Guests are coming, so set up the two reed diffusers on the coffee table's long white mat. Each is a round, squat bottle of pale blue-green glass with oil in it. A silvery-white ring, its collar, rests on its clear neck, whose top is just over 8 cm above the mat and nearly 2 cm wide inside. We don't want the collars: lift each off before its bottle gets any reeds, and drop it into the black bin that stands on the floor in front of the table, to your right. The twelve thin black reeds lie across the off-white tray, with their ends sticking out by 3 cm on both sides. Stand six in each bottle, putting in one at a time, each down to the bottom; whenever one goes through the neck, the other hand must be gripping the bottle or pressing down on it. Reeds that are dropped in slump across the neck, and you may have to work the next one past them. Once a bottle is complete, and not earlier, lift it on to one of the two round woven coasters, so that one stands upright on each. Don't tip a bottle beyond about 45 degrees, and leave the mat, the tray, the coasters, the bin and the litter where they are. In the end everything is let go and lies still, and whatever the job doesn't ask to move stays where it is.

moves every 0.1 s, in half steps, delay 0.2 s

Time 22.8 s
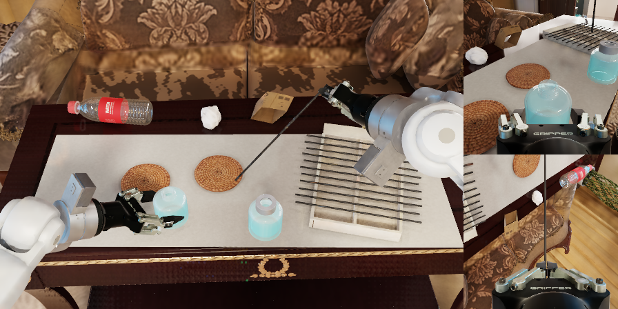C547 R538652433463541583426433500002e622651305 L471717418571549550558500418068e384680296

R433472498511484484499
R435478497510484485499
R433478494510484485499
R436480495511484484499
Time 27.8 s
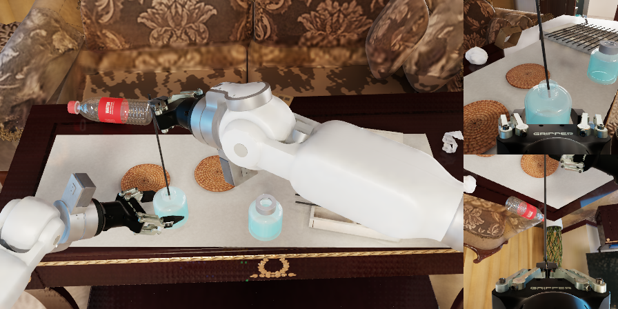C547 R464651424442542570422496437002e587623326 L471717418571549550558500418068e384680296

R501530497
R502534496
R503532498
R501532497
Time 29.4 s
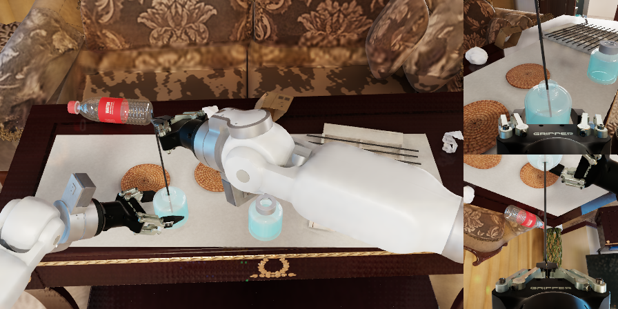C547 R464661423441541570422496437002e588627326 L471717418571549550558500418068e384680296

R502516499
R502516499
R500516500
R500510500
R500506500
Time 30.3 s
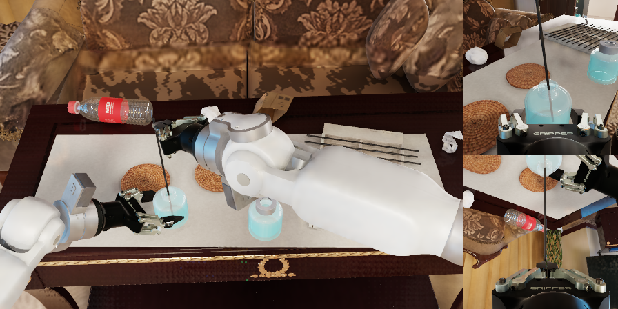C547 R464663423442542569422496437002e588629326 L471717418571549550558500418068e384680296

R500500500501500502515
R500500500501500502515
R501502497500500500511
hold
hold
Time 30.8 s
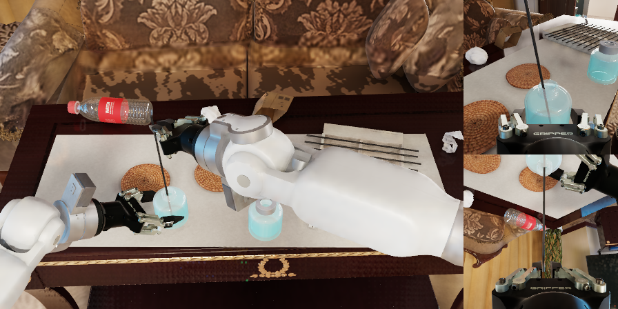C547 R464664423441542570422495437014e589629327 L471717418571549550558500418068e384680296

hold
hold
R517484482
R536468466499502503500
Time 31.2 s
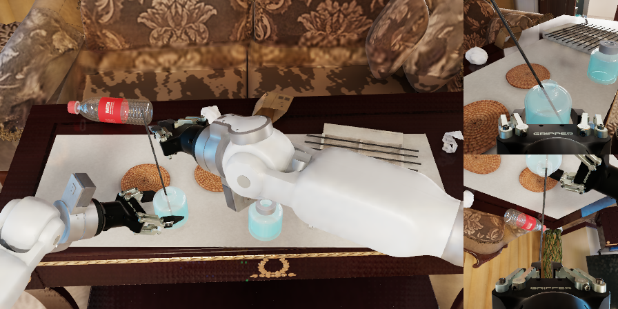C547 R464664422441542570422496437016e590629326 L471717418571549550558500418068e384680296

R550468467496508509500
R555478471493514516500
R559498478490518518500
R559514481489518521500
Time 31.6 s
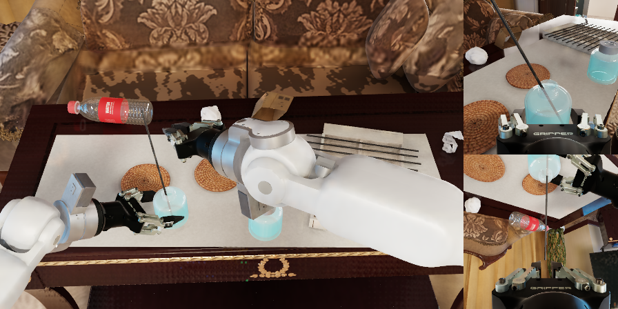C547 R473661418443541571420490441016e597629322 L471717418571549550558500418068e384680296

R560526482487518522500
R562528483485518521500
R561524481486518520500e544544473
R562522483487520522500e543544471
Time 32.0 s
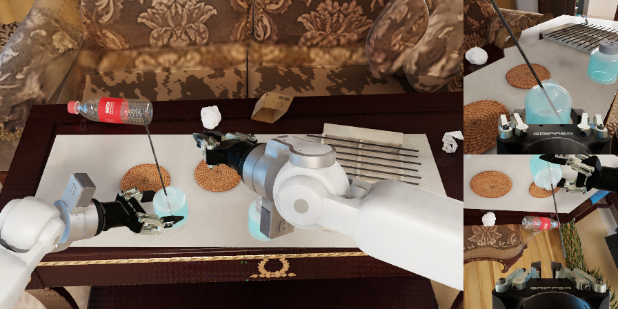C547 R486663415448539576415473455016e607634317 L471717418571549550558500418068e384680296

R560524482486520523500
R561522484486520520500
R562522486486518520500
R563524485487518522500
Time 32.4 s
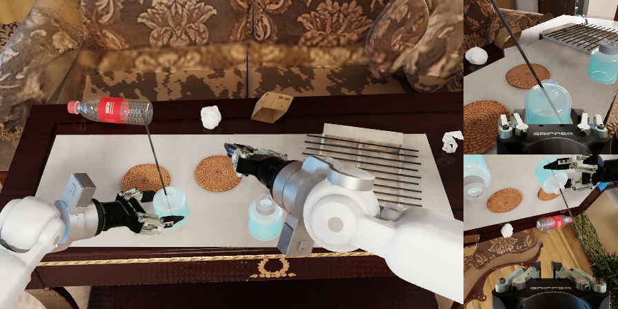C547 R500667412453538580415456471016e616641310 L471717418571549550558500418068e384680296

R564526487487520522500
R561528484486520520500
R562526486486520520500e529532463
R562526486486518520500e527532460
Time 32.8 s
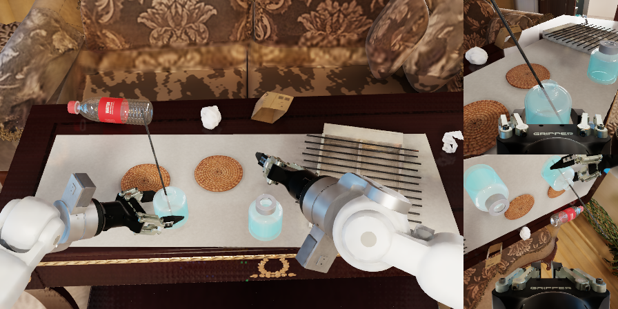C547 R514671410459539583420441488016e624646302 L471717418571549550558500418068e384680296

R561528489487518522500
R561526489489520521500
R561530489488518519500
R560530487488518519500
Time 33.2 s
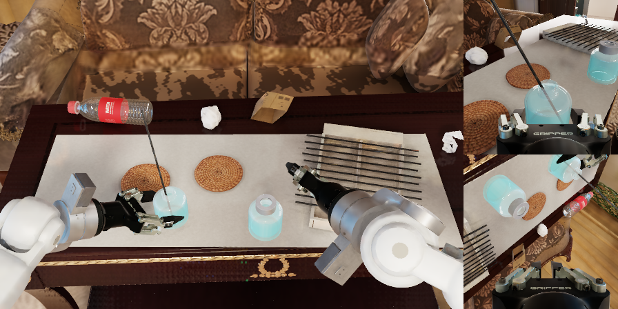C547 R527676408465541584430429505016e629651294 L471717418571549550558500418068e384680296

R564530489488520519500
R559530490488518519500
R560530491488518519500
R563530492488518519500
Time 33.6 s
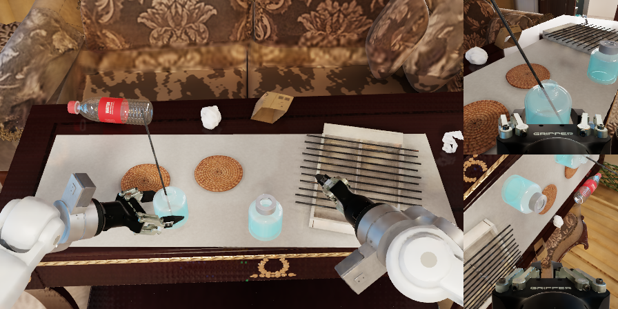C547 R540682406471544585442421521016e634653286 L471717418571549550558500418068e384680296

R560532491488518519500
R563532492488518519500e513514459
R564534494488518519500e511514460
R565534495491520520500
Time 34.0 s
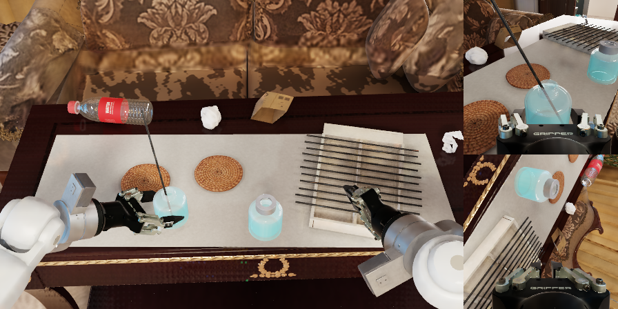C547 R553689404476548584457417535016e637654277 L471717418571549550558500418068e384680296

R565534495490518518500
R564536494487518517500
R565532495490520518500
R564534494490518518500
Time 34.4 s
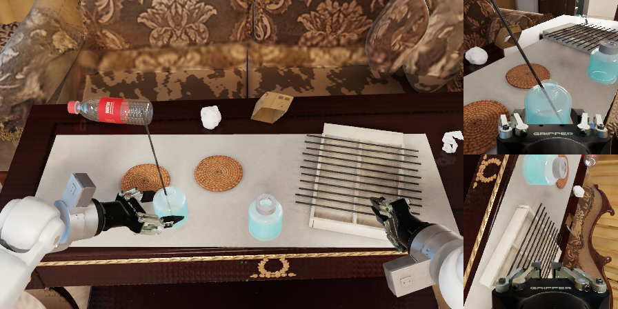C547 R566696402479552583474415546016e640655270 L471717418571549550558500418068e384680296

R567538494489518516500
R568534496490518518500
R561532496490518518500
R555528497491516512500
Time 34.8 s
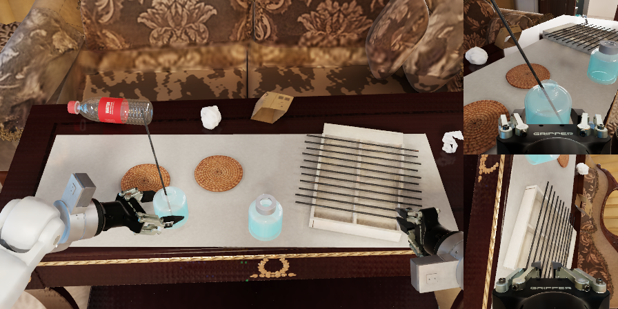C547 R578702401483555581492417555016e641654264 L471717418571549550558500418068e384680296

R541522498494512509500
R525512499496506505500
R521510499497506507500
R520512497497506507500
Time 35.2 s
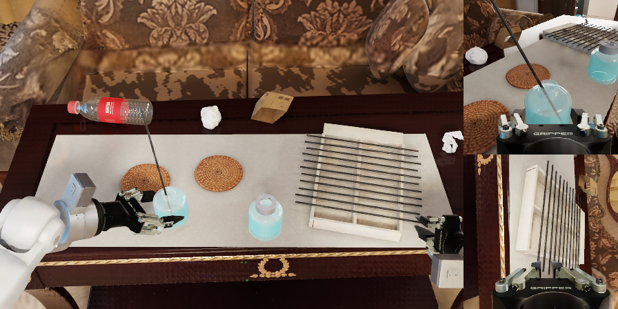C547 R587707400485559580505420560016e641653260 L471717418571549550558500418068e384680296

R522512498496506505500
R518510499496504505500
R516510500498504504500
R516510500498506504500
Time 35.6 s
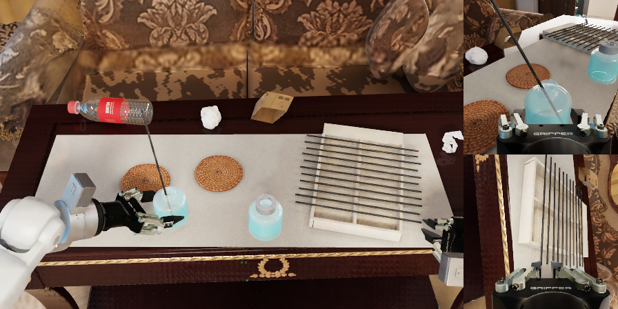C547 R591709400486560579510422561016e642653259 L471717418571549550558500418068e384680296

R515510498498504504500
R516508500498504504500
R512506500
R504504500
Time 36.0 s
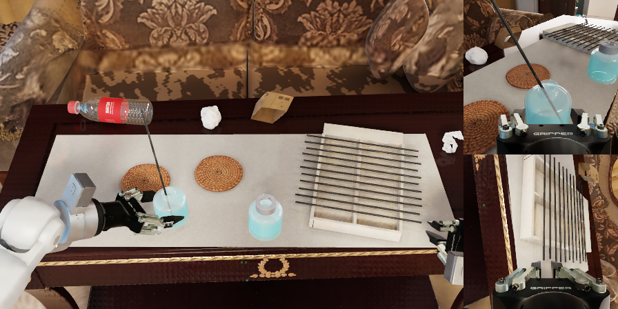C547 R593711399486561578514423562016e642653259 L471717418571549550558500418068e384680296

hold
hold
R491516520
R481528538
R476532538
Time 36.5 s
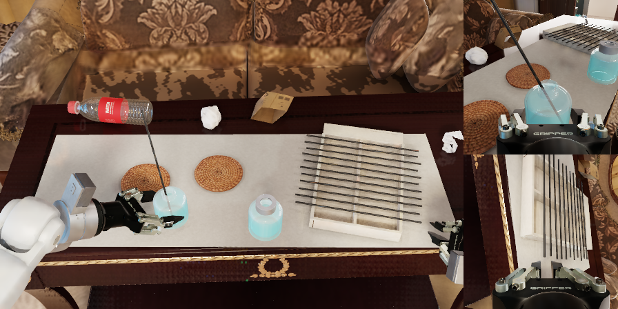C547 R594711400487561578515423562016e642653259 L471717418571549550558500418068e384680296

R485526533
R492518521
R494512513
R499506505500500500485
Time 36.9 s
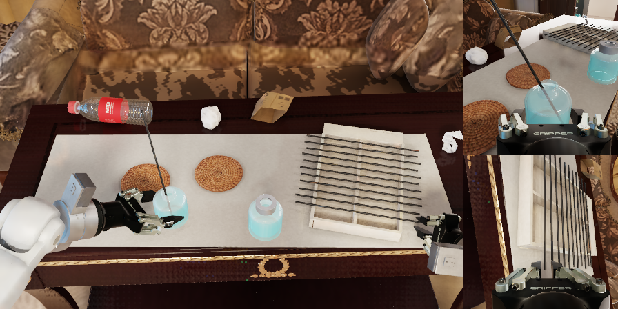C547 R590716407486561578515423563016e640657267 L471717418571549550558500418068e384680296

R499502503500500500485
R501502502500500500493
hold
hold
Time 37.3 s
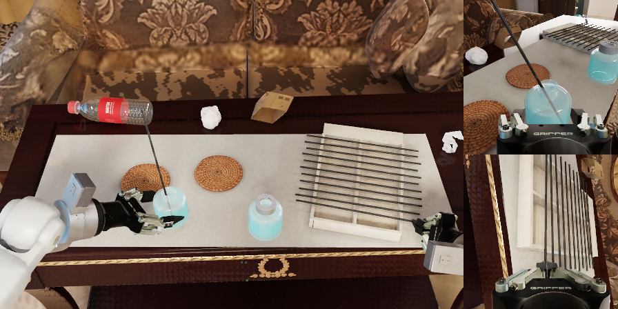C547 R590717408486561578515424563002e640658268 L471717418571549550558500418068e384680296

hold
R499454510505494492499
R502406522508488486499
R499366536512486486499
R501358539514486484499
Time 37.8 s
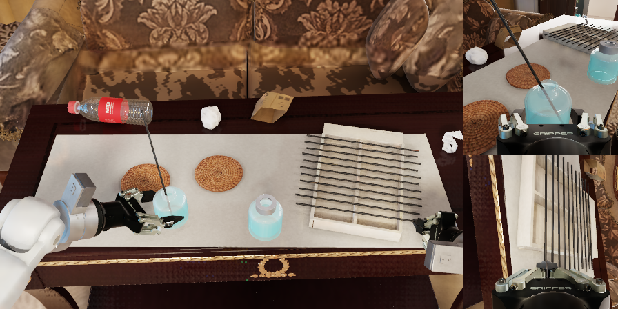C547 R590715408486562577510423563002e640657269 L471717418571549550558500418068e384680296

R499410526511492491499
R501456513506498499499
R500486504
R500486504
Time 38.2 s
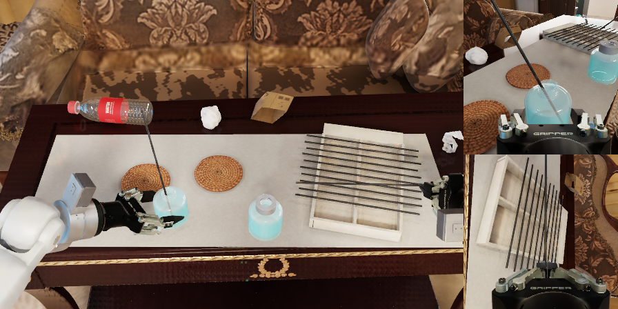C547 R589696413485558580499419559002e639655271 L471717418571549550558500418068e384680296

R500486504
R500486504
R499488503
R501494502
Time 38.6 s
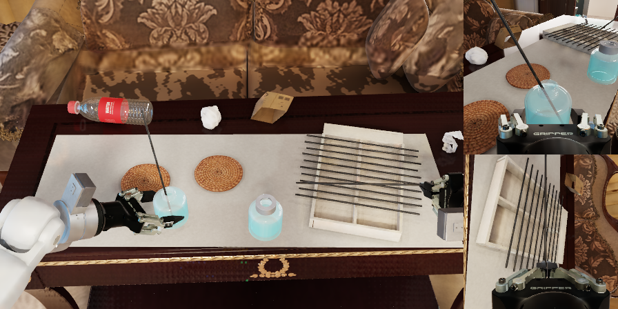C547 R589695413485558580499419559002e639655271 L471717418571549550558500418068e384680296

hold
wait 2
R487458517507492489499
R474418534514482480499
R458418539514478480499
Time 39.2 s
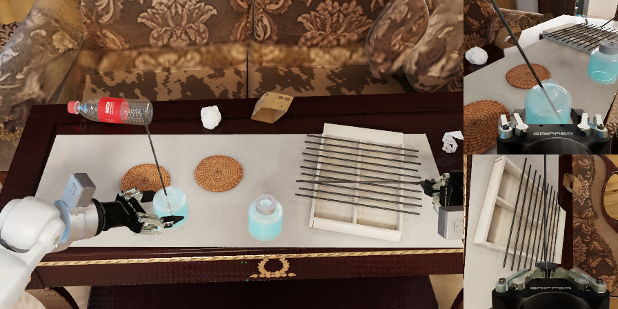C547 R589693414485558580497419558002e639654272 L471717418571549550558500418068e384680296

R462442537514482480499
R454456533512482481499
R452460529510482482499
R452458529512482481499
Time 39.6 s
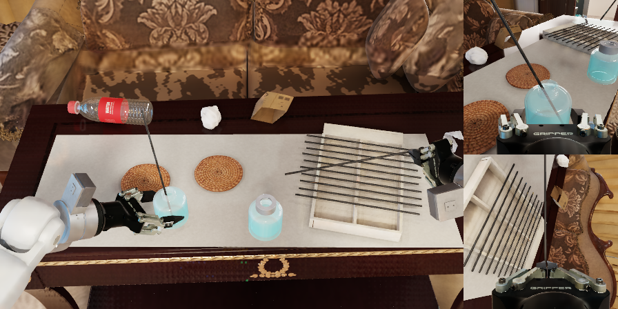C547 R581679421481552583476415548002e637653279 L471717418571549550558500418068e384680296

R451458527512482481499
R449460524509482480499
R449460524510484482499e478502541
R446462523510484482499e479504539
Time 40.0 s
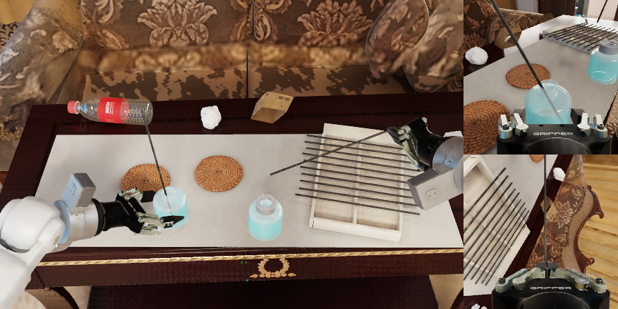C547 R571671427477548584458417536002e634652286 L471717418571549550558500418068e384680296

R443470518508484483499
R442474516508484483499
R442462516510484482499
R440466513510482482499
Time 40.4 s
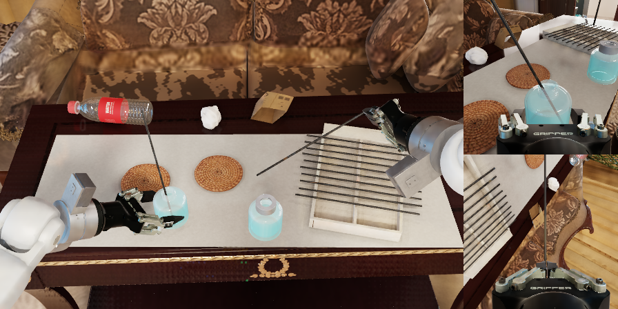C547 R559663431473546585444421524002e629651294 L471717418571549550558500418068e384680296

R441468510510482482499
R440470509511484484499
R435470505511484484499
R433472501510484482499
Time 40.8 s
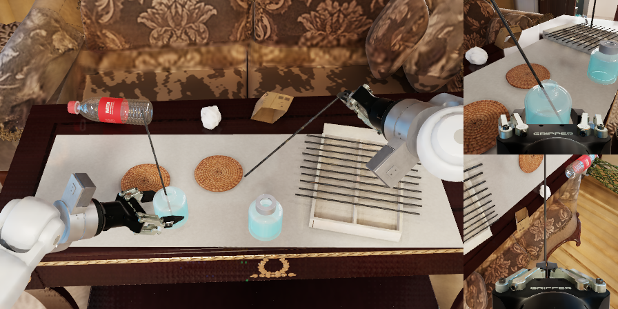C547 R547656434468543584431428511002e625649301 L471717418571549550558500418068e384680296

R434472500510484482499
R433476498510484482499e474498530
R433478498510484482499e473500528
R431484495510482485499
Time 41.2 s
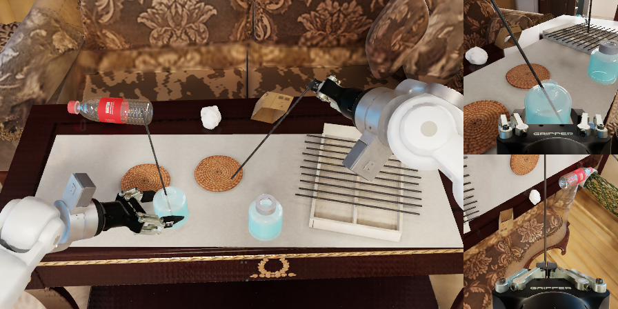C547 R533649434464541584422438497002e620646307 L471717418571549550558500418068e384680296

R433488494507484484499
R434480491508484483499
R431480490511484484499
R434486491510484485499
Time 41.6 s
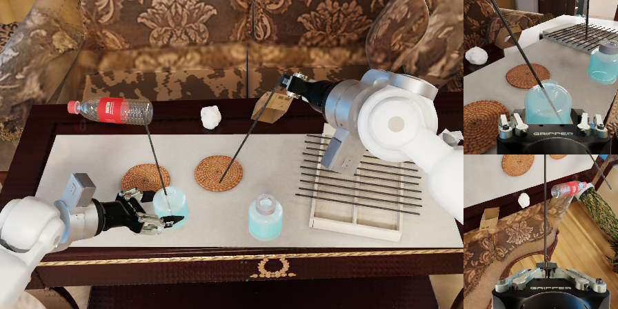C547 R519646432459540582416448483002e614644312 L471717418571549550558500418068e384680296

R432488488508484483499
R433486487510486482499
R430486484511484484499
R430490484510484485499
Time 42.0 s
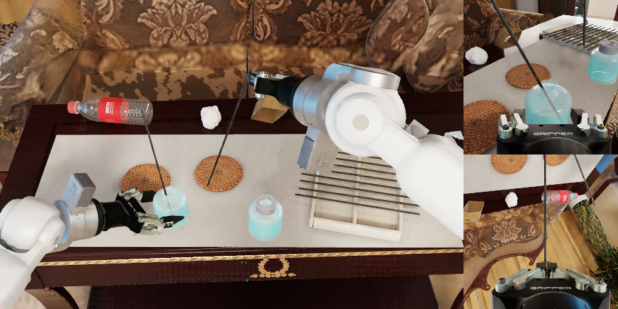C547 R505642430454540580413461470002e608640317 L471717418571549550558500418068e384680296

R433494487508484483499
R431496486508484483499
R432498488510486485499
R431500486510484485499
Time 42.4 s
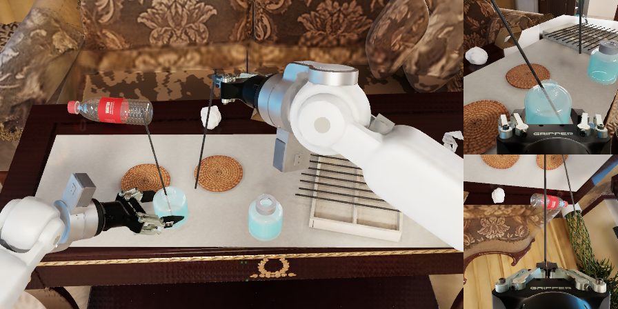C547 R491640427450540577413474457002e601637321 L471717418571549550558500418068e384680296

R432502488508484483499
R438504491508488483499
R446504493506488487499e469464507
R456506494505490490499e478462502
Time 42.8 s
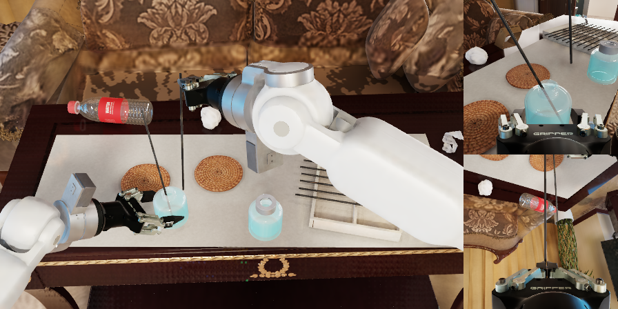C547 R476640424447541574416487447002e594633325 L471717418571549550558500418068e384680296

R482500501504496495499
R482504497502496496499
R483504499504496495499
R478506495503494493499e486472497
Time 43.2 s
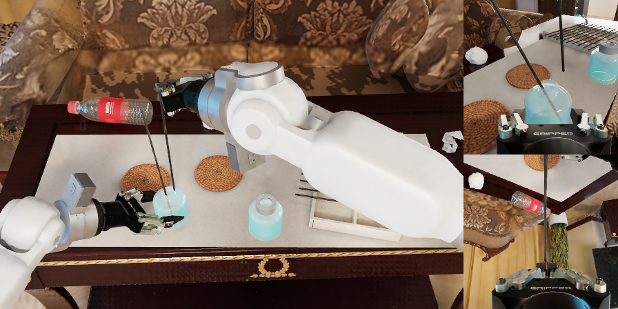C547 R469641423445542572419494441002e589627326 L471717418571549550558500418068e384680296

R484506496501496495499e488466496
R488500500
R485502498502498496499
R485504498502496496499
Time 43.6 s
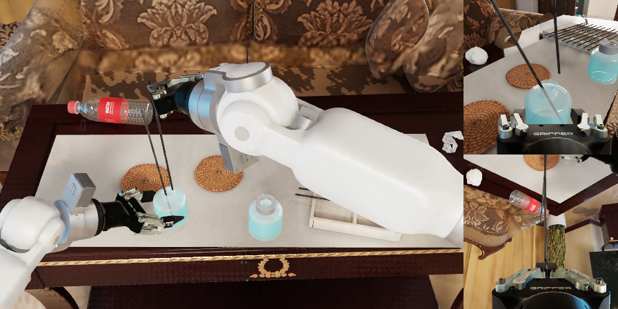C547 R465641422444542571421498439002e587623326 L471717418571549550558500418068e384680296

R485504498e491476496
R493504500e494478494
hold
hold
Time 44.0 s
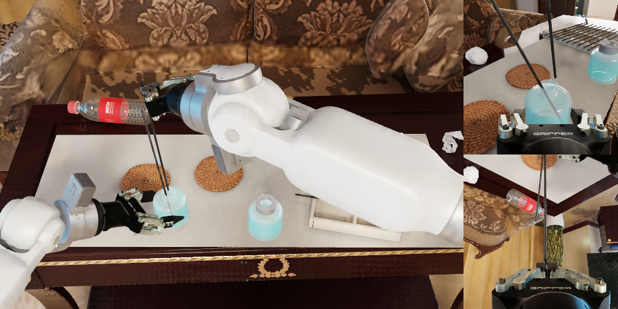C547 R462642422443542571422500438002e585621326 L471717418571549550558500418068e384680296

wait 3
R498502504
R494504509502498499499
R494510509
R497516507
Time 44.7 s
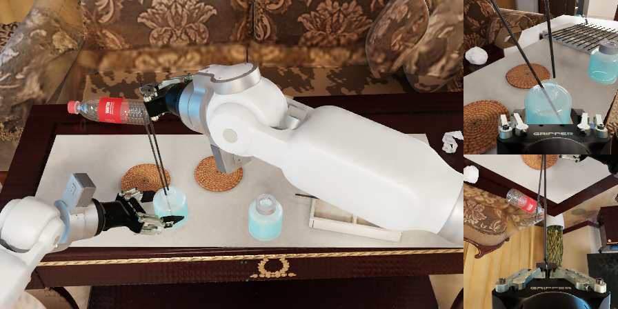C547 R462642422443542571422500437002e584620325 L471717418571549550558500418068e384680296

R499520503e499494498
R500526500e501494497
R502520499
R500514496
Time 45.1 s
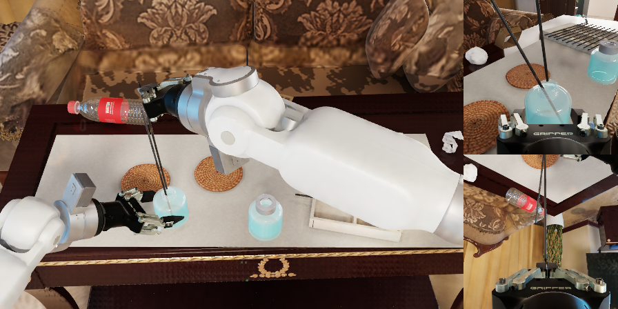C547 R461644423443542571422501437002e583620326 L471717418571549550558500418068e384680296

R501514497
R502520499
R504524500
R504528500
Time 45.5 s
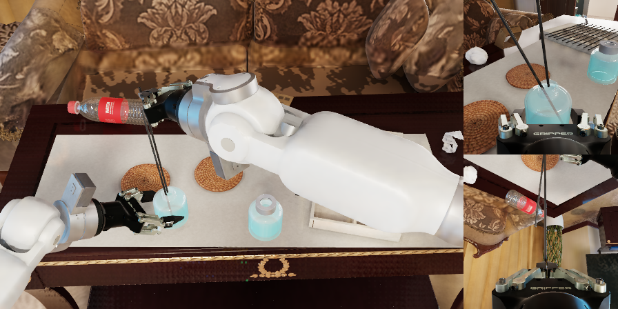C547 R461646423443542571423501437002e584619325 L471717418571549550558500418068e384680296

R504532500
R502532499
R502532499
R503530498
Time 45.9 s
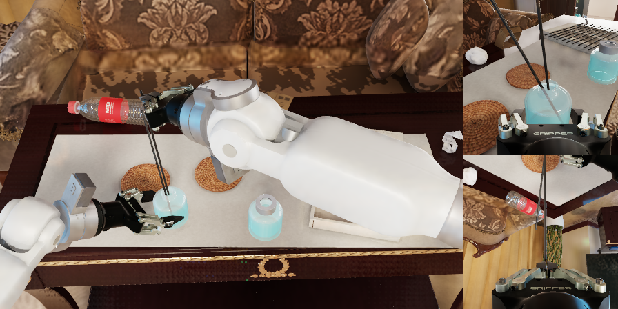C547 R461648422443541571423501437002e584620325 L471717418571549550558500418068e384680296

R504530500
R504532500
R502532499
R503532498
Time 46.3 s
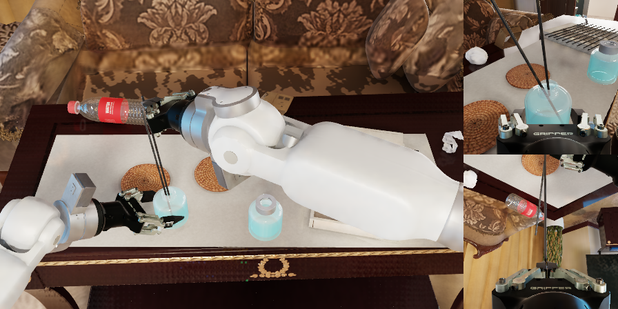C547 R462650422443541571423501437002e585621326 L471717418571549550558500418068e384680296

R503530498
R504532500
R503532501
R503532498
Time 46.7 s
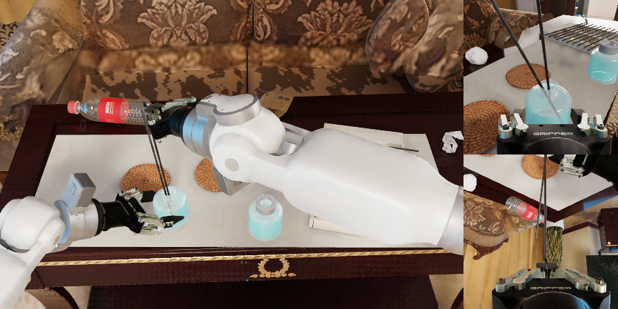C547 R462653422443541571423501437002e586622326 L471717418571549550558500418068e384680296

R503532498
R503530498
R502532499
R502530499
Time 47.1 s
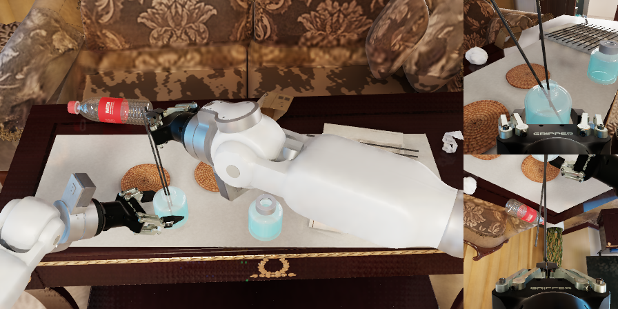C547 R462656422443541571423501437002e586624326 L471717418571549550558500418068e384680296

R503532498
R503530498
R503532498
R503532498
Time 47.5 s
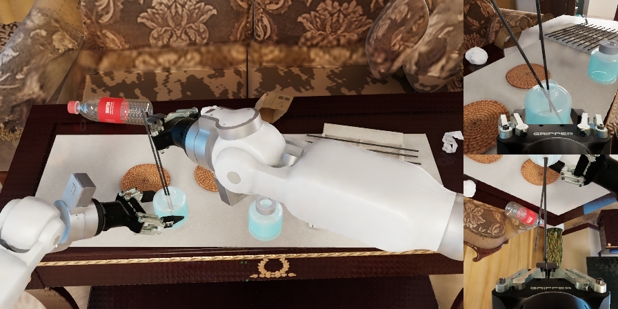C547 R462659422443541571423501437002e586625326 L471717418571549550558500418068e384680296

R503526498
R502520499
R502516499
R502516499
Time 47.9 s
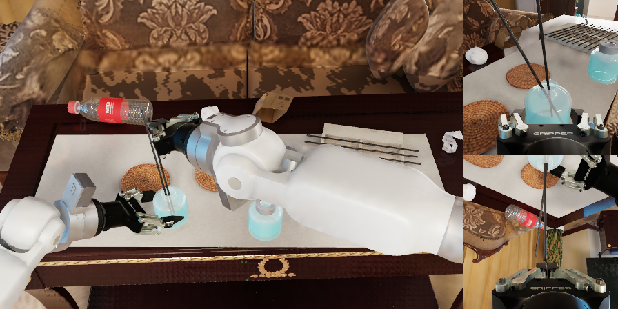C547 R463661421443541571423501437002e587626326 L471717418571549550558500418068e384680296

R502516499
R502516499
R500510500
R500506500
hold
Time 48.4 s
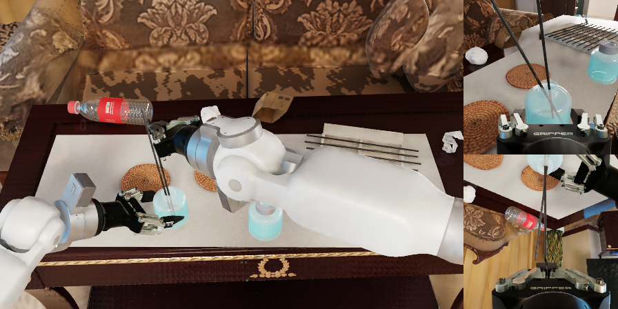C547 R463663421443542571423501437002e587627327 L471717418571549550558500418068e384680296

hold
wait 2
R500500500500500500515
R500500500500500500515
R500500500500500500511
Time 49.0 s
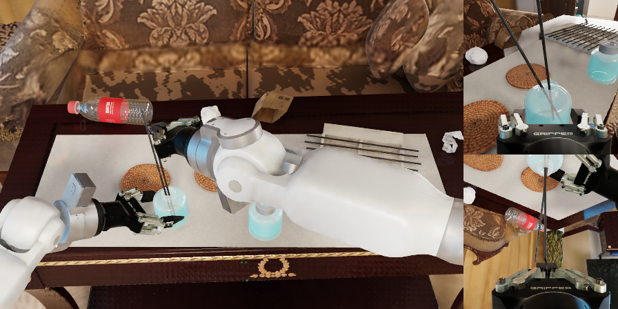C547 R463663421443542571422501437004e587627327 L471717418571549550558500418068e384680296

hold
hold
hold
hold
